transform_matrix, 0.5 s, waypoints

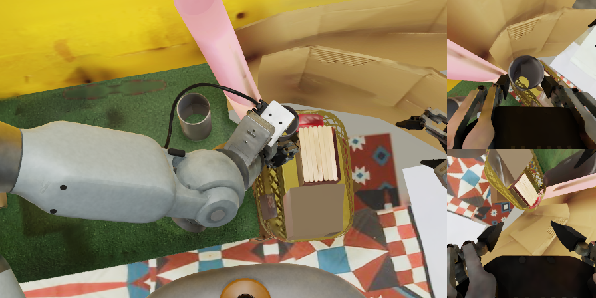R 355 -310 131, 29 49 -82, 65 52 55, 91. L 408 -90 143, 45 -46 -77, -71 -70 1, 55. Camera 165 37 1111, 21 -2 -98, -10 -100 0
right matrix: -0.699 0.652 0.294 0.355 0.695 0.524 0.492 -0.310 0.167 0.549 -0.819 0.131; gripper: 0.091
left matrix: 0.545 -0.710 0.446 0.408 -0.543 -0.704 -0.457 -0.090 0.638 0.007 -0.770 0.143; gripper: 0.055

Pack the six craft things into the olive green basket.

right matrix: -0.699 0.652 0.295 0.355 0.696 0.523 0.492 -0.309 0.166 0.549 -0.819 0.131; gripper: 0.092
left matrix: 0.539 -0.714 0.447 0.416 -0.544 -0.700 -0.462 -0.099 0.643 0.006 -0.766 0.093; gripper: 0.041
